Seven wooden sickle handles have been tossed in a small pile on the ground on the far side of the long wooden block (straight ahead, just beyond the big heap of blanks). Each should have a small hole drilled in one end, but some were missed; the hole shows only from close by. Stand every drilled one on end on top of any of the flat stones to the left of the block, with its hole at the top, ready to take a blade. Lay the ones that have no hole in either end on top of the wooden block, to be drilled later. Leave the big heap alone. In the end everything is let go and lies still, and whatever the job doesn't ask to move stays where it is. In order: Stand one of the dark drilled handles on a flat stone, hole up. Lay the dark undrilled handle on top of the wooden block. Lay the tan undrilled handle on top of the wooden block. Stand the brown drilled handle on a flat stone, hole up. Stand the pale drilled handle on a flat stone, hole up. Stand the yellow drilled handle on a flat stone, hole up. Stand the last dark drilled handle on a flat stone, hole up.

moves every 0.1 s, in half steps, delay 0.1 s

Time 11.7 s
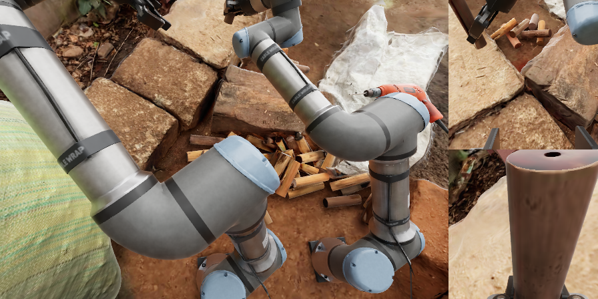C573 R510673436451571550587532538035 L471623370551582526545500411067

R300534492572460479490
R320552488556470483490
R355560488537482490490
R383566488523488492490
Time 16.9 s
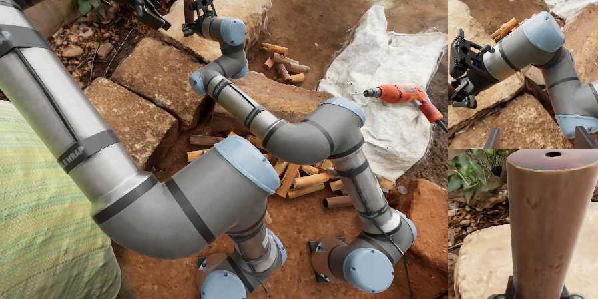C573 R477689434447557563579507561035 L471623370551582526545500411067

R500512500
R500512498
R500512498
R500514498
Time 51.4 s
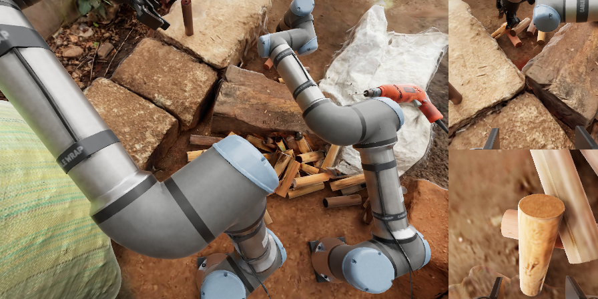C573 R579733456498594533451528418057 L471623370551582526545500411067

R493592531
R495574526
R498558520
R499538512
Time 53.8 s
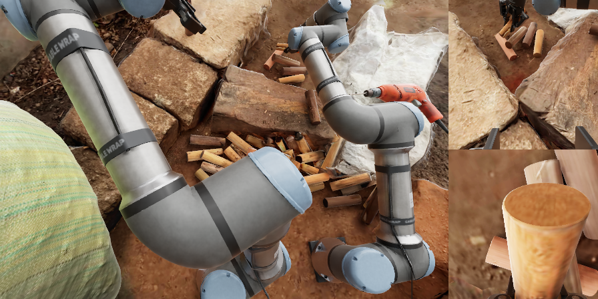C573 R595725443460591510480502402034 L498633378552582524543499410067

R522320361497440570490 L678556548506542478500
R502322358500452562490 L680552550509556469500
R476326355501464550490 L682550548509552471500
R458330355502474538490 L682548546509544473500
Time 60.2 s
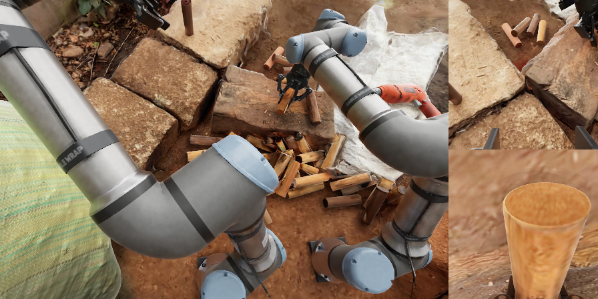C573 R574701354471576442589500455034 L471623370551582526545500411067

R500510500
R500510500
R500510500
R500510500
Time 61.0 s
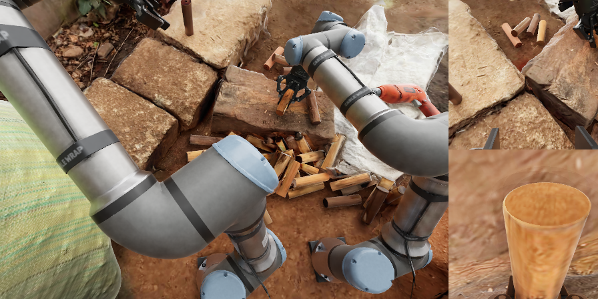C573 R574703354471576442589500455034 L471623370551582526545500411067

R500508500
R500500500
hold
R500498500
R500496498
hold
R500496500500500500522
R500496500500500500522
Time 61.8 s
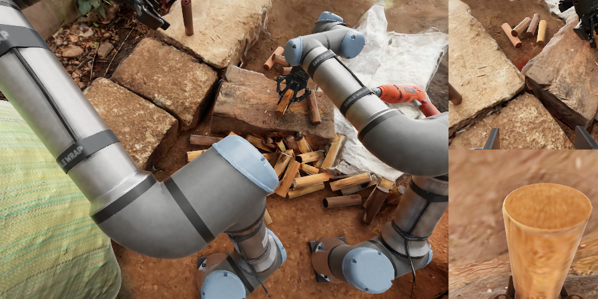C573 R574703354471575441589499455034 L471623370551582526545500411067

R500496500500500500522
R500496502500500500522
R507478513500500500519
R514460525
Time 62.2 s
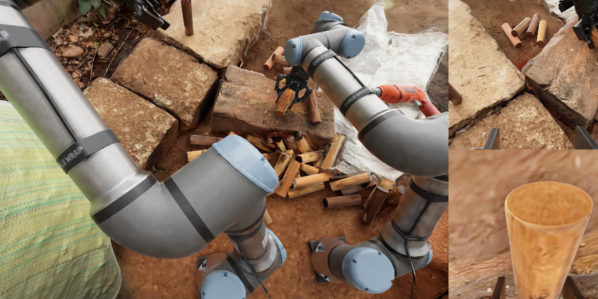C573 R573702354471575441589499455056 L471623370551582526545500411067

R528432559510492505500
R544410587517484508500
R551424618537460516500
R555442636556438522500
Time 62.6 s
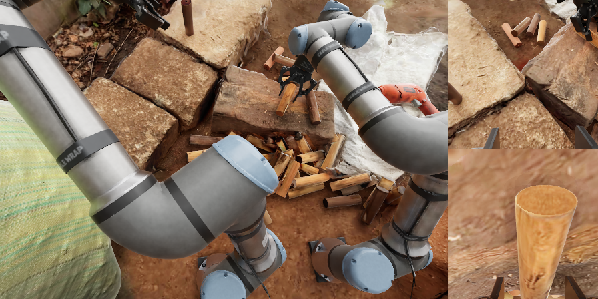C573 R577694362472578444591504459056 L471623370551582526545500411067

R550474646568418523500
R544498649576404524500
R535518650576394520500
R528530649575388513500
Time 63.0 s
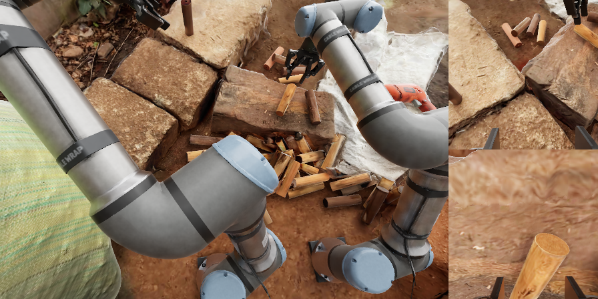C573 R583691379480589460598520496056 L471623370551582526545500411067

R518538648572384507500
R513542650570382501500
R505546651567380493500
R501550653564378486500
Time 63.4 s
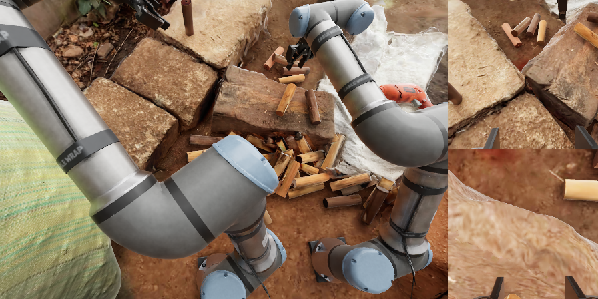C573 R585695397492598482586516548056 L471623370551582526545500411067

R497556654558380480500
R493560656553382473500
R491564650545390468500
R490568644542400466500
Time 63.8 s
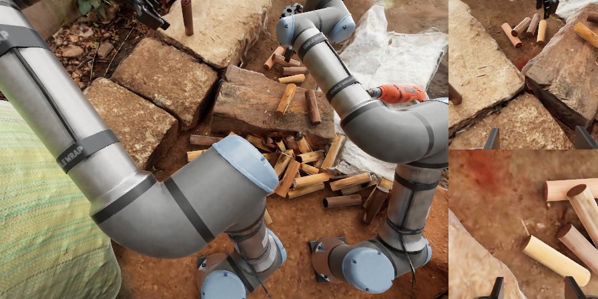C573 R585702416503600505552494585056 L471623370551582526545500411067

R490570624533418469500
R492574604525436472500
R497566576516456481500
R499558552509472487500
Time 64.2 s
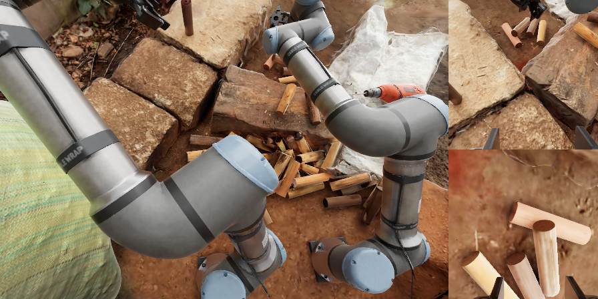C573 R584711430511597521520477595056 L471623370551582526545500411067

R501542532505484492500
R500528518502492496500
R501516510
R500508504
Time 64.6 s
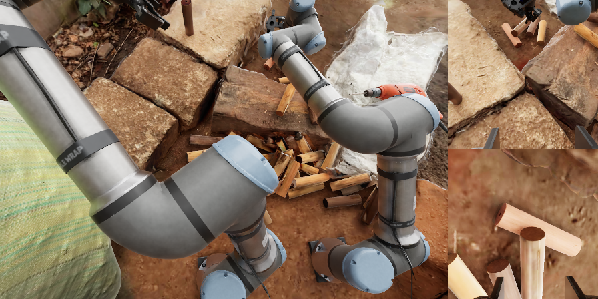C573 R584715434513596524513475596056 L471623370551582526545500411067

R500504502
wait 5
R503520506
R505538511
R508568517
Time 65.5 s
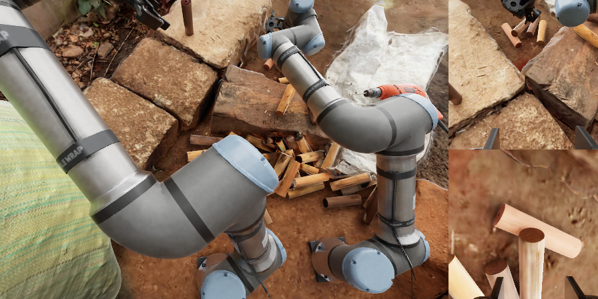C573 R583717434513596524512474596056 L471623370551582526545500411067

R514594525
R517610528
R517618530
R517608528
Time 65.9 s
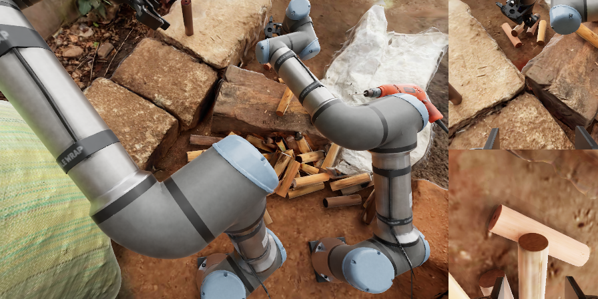C573 R585728437513596524512474596056 L471623370551582526545500411067

R516598526
R512576519
R511560515
R507538511
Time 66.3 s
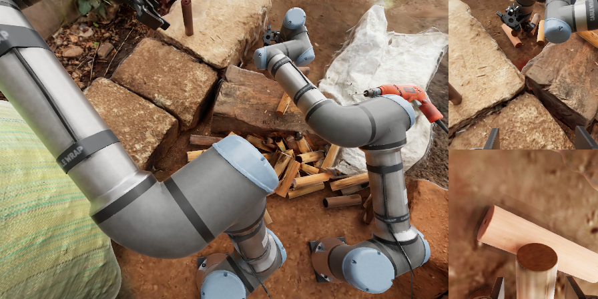C573 R587739440513596524512474596056 L471623370551582526545500411067

R505522507
R504512504
R502504502
R502500500500500500460
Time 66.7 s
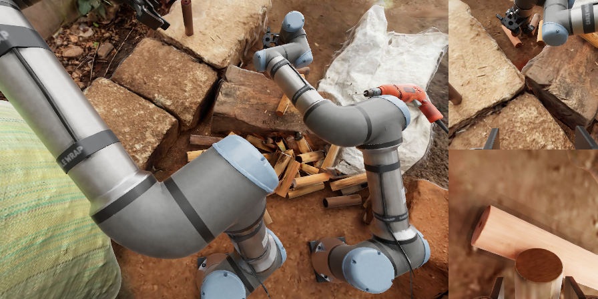C573 R587742441513596524512474596056 L471623370551582526545500411067

R500498500500500500460
R500498500500500500460
hold
R500498500500500500460
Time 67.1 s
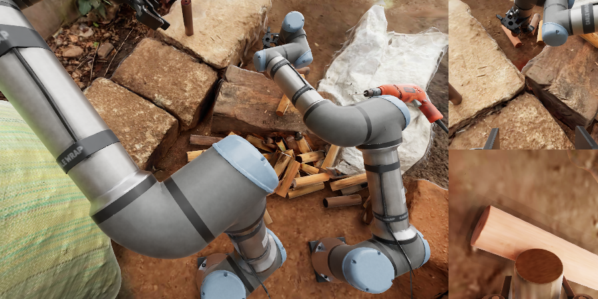C573 R587742441513596524512474596036 L471623370551582526545500411067

R500498500500500500464
R500498500500500500464
R500476500500500500464 L520506506
R500454500 L541512510
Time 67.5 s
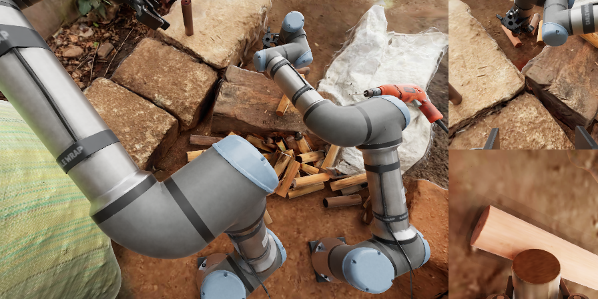C573 R587742441513596524512474596036 L471623370551582526545500411067

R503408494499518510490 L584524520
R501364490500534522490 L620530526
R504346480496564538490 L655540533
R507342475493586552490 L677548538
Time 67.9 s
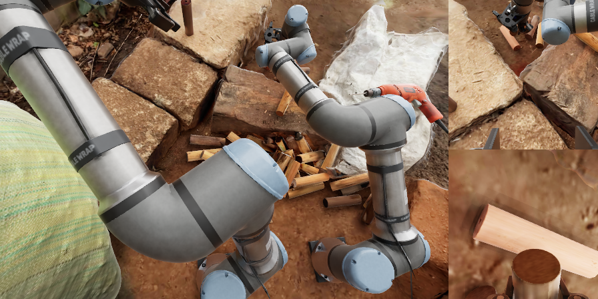C573 R587732440510597522522476595036 L481627373551582525545499411067

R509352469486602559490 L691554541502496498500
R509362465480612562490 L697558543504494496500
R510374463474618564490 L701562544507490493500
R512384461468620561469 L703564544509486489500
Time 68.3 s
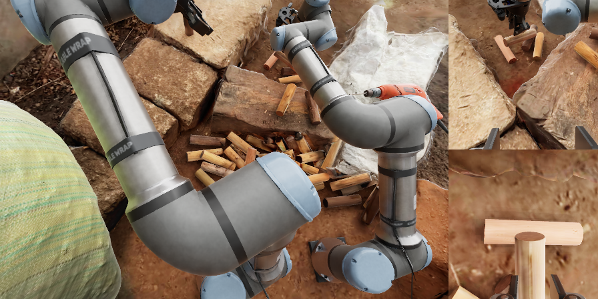C573 R588715436494599515564492577025 L504634378552581527547500412067

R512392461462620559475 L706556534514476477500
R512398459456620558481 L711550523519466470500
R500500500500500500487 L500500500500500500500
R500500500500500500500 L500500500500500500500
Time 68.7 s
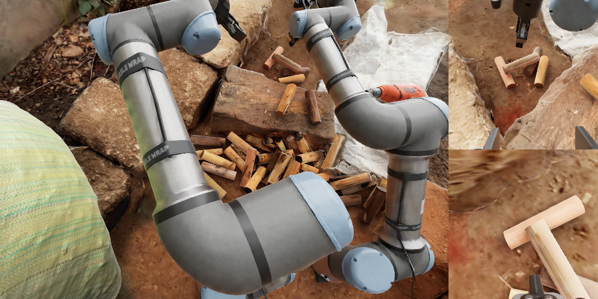C573 R589703431476597508590520538000 L527641383555575537556500417067

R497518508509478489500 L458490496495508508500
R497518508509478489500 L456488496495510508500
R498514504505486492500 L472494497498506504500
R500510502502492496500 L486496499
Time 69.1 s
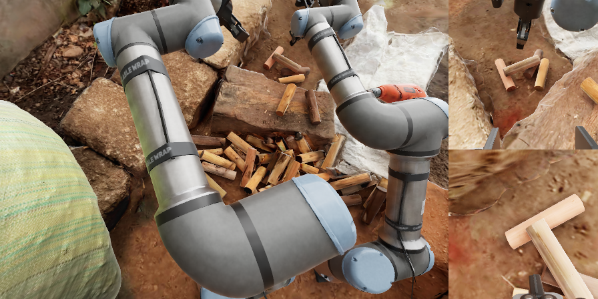C573 R589705432479597509588514546000 L523640382554577534553500415067

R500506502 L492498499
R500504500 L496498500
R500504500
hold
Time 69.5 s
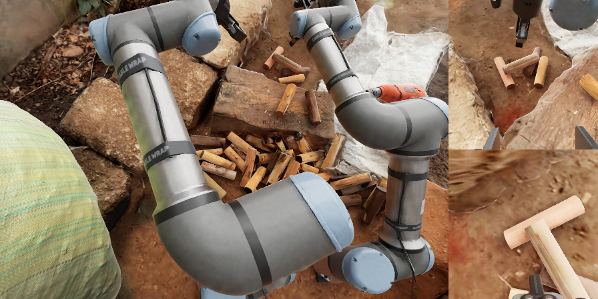C573 R589705432480597509587514548000 L522640382554577533553500415067

hold
R500490500498510502500 L487482493
R500476500496520504500 L473468485
R504474498489546509514 L438440474500502502500
R508474499485570515507 L407418463
R514484497478592520513 L367412459497508508500
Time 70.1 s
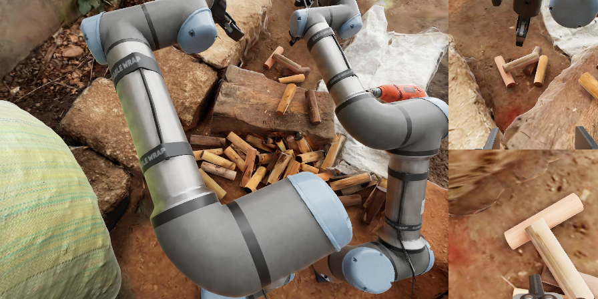C573 R589704432479597509592517537000 L517636380554577533552500415067

R518492498474608524513 L337416458495512512500
R522504496471618525508 L320426454493518513500
R526510497467622527511 L310440451490520515500
R528514497465624527514 L317456456491518513500
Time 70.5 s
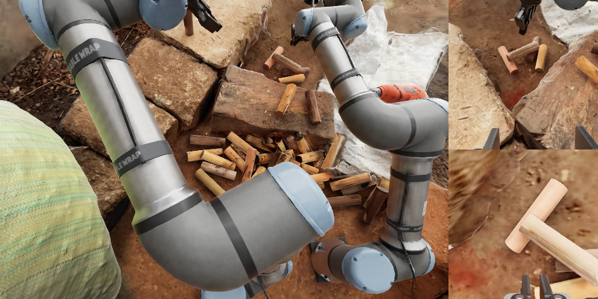C573 R591704432474596509596527491013 L498626376552580529548500412067

R530516497463626529513 L327468459493514509500
R532518497461624528514 L350482469495508506500
R534518497459624528513 L370490475498504504500
R536520498457624530514 L399496484
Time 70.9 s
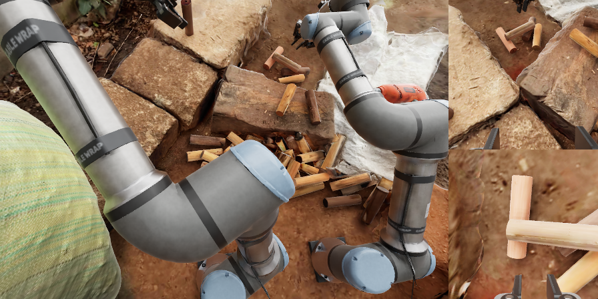C573 R595707431467594509574532440026 L478622371550583524543500410067

R538520498455624530513 L421498488
R540520500453622532514 L448500493
R540522500451622531513 L468500497
R540526500451618531513 L482502498
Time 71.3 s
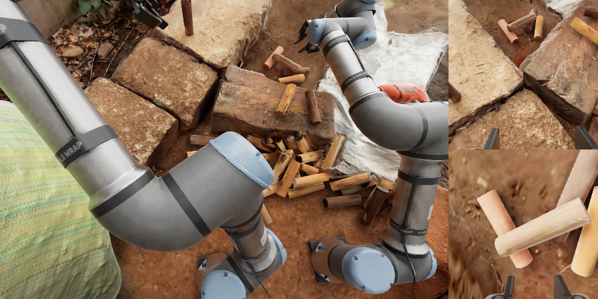C573 R599709431461591511530524407039 L469622370550583523543500410067

R538530500449614531512 L492502499
R534532501453604530511 L496502500
R530532503455594526510
R522538504462580522508
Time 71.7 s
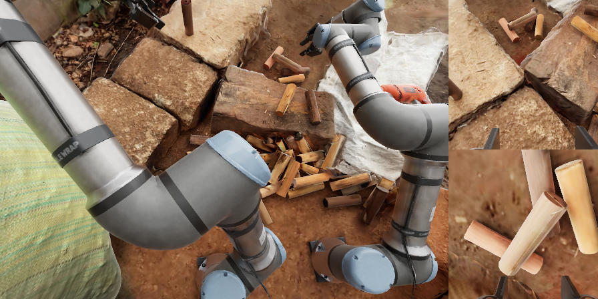C573 R604712431455588512482504402051 L468622370550583523543500410067

R513542507466568519507
R503542506475550514500
R497542508483534510500
R495532506489520507500
